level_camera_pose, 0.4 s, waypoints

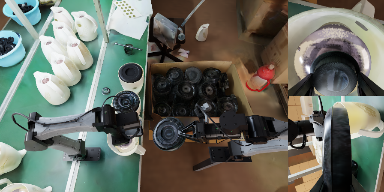R 136 625 187, -89 44 9, 44 90 -5, 23. L -112 756 209, 9 100 2, 19 0 -98, 52. Camera 950, -2 87 49, 100 2 0
R534656297411544509544590495023 L472689302509600502519500402052

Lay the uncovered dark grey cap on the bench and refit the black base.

R534656297411544509544590495012 L472685302512599502519499402041
